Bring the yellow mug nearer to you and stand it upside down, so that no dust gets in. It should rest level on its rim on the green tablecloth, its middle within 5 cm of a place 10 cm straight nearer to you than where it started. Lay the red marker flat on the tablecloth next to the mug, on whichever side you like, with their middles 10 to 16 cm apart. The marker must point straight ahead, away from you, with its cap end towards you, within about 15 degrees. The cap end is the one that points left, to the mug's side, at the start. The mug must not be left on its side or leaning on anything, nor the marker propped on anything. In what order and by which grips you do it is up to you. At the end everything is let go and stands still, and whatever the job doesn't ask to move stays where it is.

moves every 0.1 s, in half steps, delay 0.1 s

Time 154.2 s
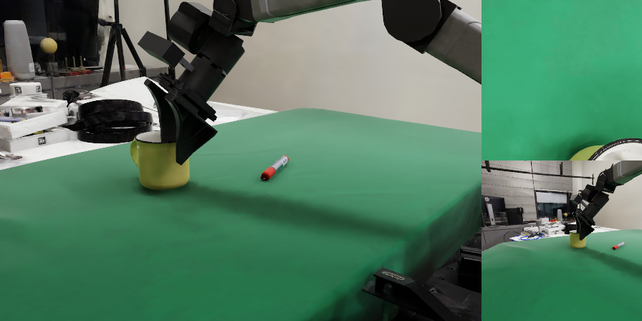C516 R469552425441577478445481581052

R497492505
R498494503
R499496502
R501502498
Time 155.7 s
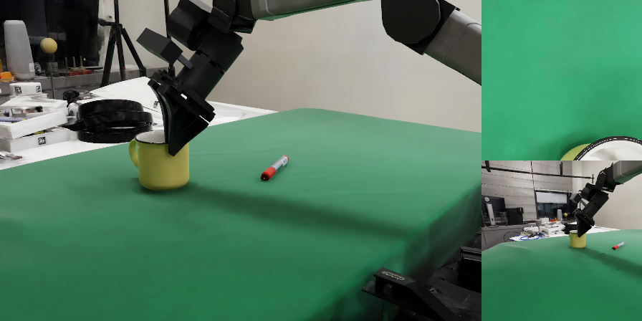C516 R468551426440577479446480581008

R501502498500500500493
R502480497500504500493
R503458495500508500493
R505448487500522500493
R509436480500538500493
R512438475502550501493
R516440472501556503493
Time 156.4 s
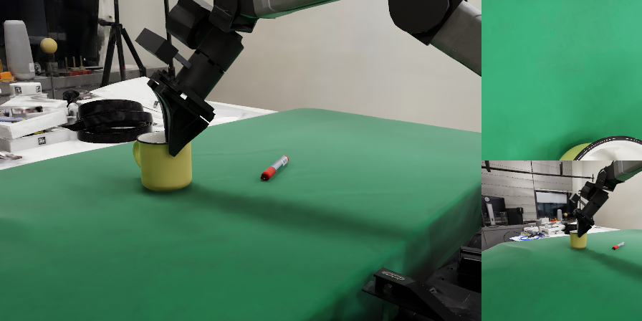C516 R469551425440579485453481586008

R514440478500558504493
R518440485500560504493
R516440493502562505493
R516440495503564506493
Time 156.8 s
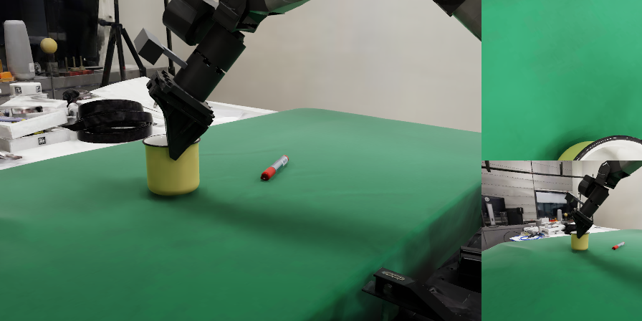C516 R471551420440580499475482595007

R515440497504564509493
R516440500506564510493
R517440503506564510493
R518440505506566510493
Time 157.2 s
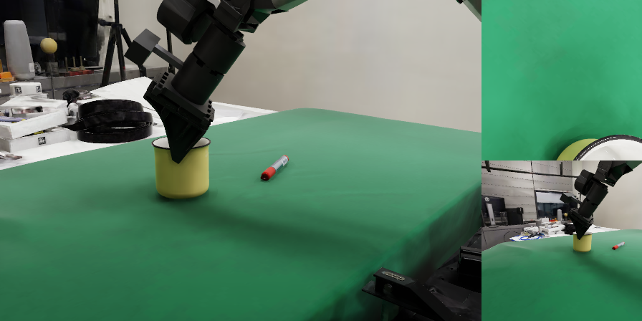C516 R474551417444581516500481598007

R517438507507566513493
R518438508507566513493
R520438509507566513493
R520436509508564511493
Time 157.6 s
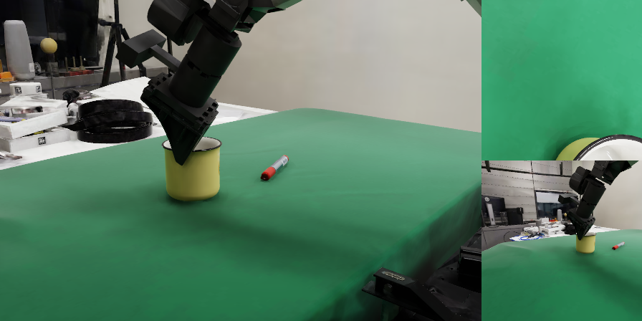C516 R477551416453582534531479593007

R517436510509564512493
R514436512510562515493
R504436518513562519493
R500436521514562519493
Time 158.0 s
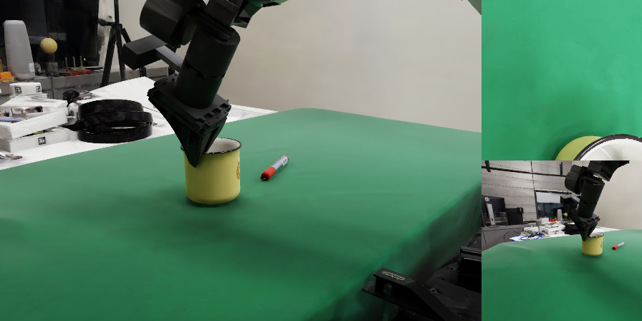C516 R484551414466583544551478583007

R496440523515564518493
R500450521514564517493
R500458521515562518493
R502460522515562518493
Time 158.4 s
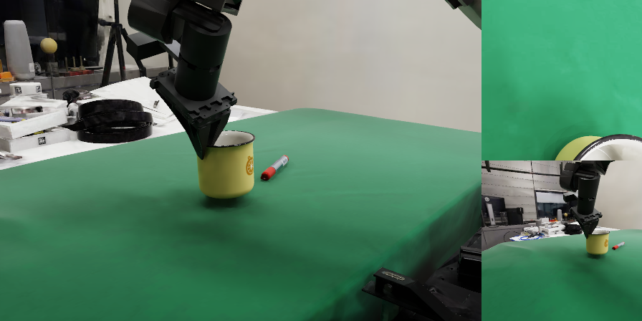C516 R488548413481582553572475565007

R503464523515562518493
R502468522517560519493
R497480521517552519493
R494486519517540519493
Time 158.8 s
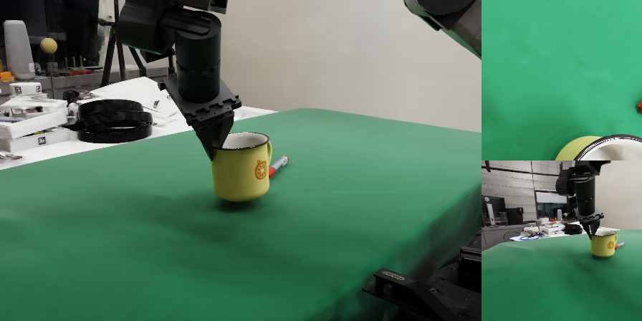C516 R493548413498581558587473542007

R490488517515530518493
R491484516513518514493
R490482517512510511493
R491488516511506509493
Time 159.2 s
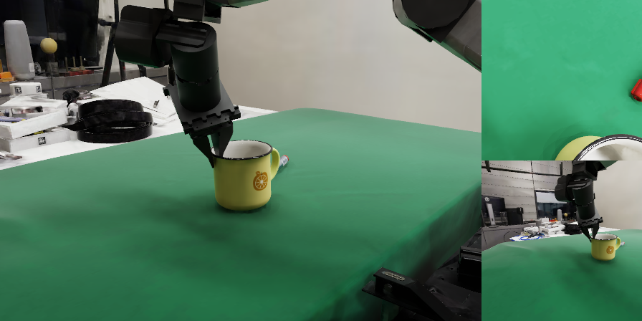C516 R493551413503580560592475529007

R491494516509504508493
R497500514509504505493
R498502512507504504493
R499502511504504505493
